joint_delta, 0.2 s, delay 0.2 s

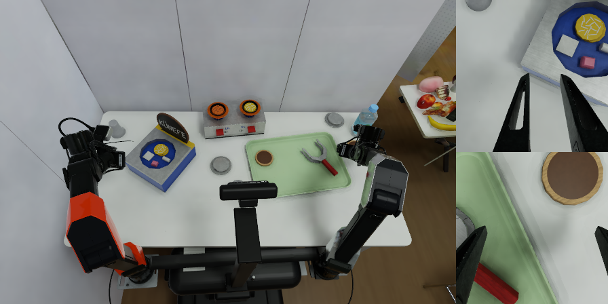R joints -19 105 -60 5 2 -1, 386 -459 68, 59 -19 -78, -31 -95 0, 92. L joints 23 79 -68 33 -23 21, 302 384 195, 70 -9 -71, -13 -99 1, 25. Camera -169 40 955, 53 -2 -85, -1 -100 1

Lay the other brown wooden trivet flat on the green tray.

R464526464499497508501 L500500500500500500501
